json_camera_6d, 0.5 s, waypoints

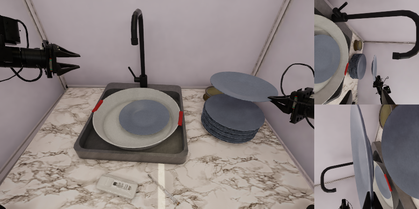R 398 -20 539, -46 -29 84, 11 92 38, 3. L -280 -150 538, 77 -11 63, 29 -82 -50, 38. Camera 563, 2 -77 -64
{"right": {"position": [0.398, -0.020, 0.539], "rotation": [0.879, -0.267, 0.395, 0.106, 0.918, 0.383], "gripper": 0.003}, "left": {"position": [-0.280, -0.150, 0.538], "rotation": [-0.565, -0.567, 0.600, 0.289, -0.817, -0.500], "gripper": 0.038}}

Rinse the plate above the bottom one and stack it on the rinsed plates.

{"right": {"position": [0.405, 0.065, 0.605], "rotation": [0.872, -0.289, 0.395, 0.134, 0.918, 0.374], "gripper": 0.000}, "left": {"position": [-0.281, -0.145, 0.543], "rotation": [-0.572, -0.547, 0.611, 0.289, -0.832, -0.474], "gripper": 0.038}}
